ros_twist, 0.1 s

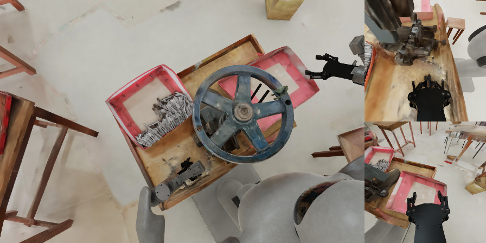R 360 -421 227, 74 32 -59, 40 -92 0, 71. L 245 142 12, 8 -72 -69, -99 -11 0, 5. Camera 273 201 1014, 17 -10 -98, -48 -88 0

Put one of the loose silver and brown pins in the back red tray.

right_twist: {linear: {x: 0.000, y: 0.000, z: 0.000}, angular: {x: 0.00, y: 0.00, z: 0.00}}
right_gripper: {position: 0.071}
left_twist: {linear: {x: 0.000, y: -0.005, z: 0.045}, angular: {x: 0.01, y: 0.03, z: 0.02}}
left_gripper: {position: 0.000}
